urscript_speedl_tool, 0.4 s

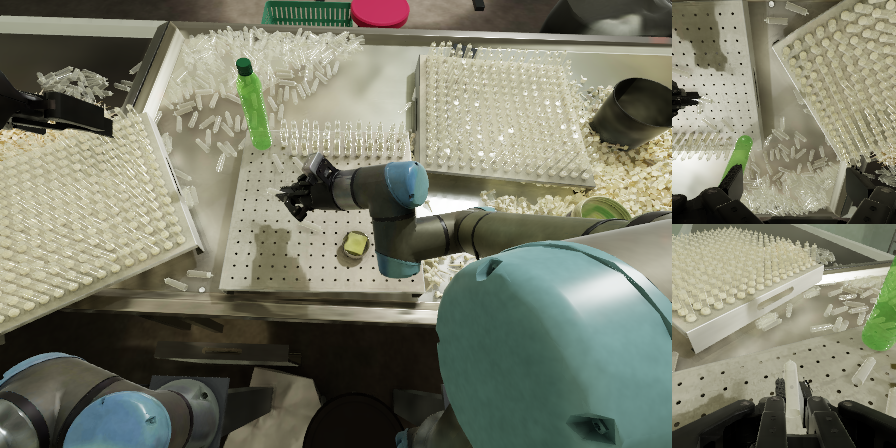R -109 617 369, -76 58 30, 37 0 93, 14. L -347 336 304, 3 88 48, -100 2 4, 88. Camera 747, 1 90 43, 100 -1 0

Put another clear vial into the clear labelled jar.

speedl(in_tool([0.000, 0.005, -0.016, 0.00, 0.00, 0.00]), a=5) # right
rq_move(255) # right
speedl(in_tool([0.000, 0.000, 0.000, 0.00, 0.00, 0.00]), a=5) # left
rq_move(0) # left
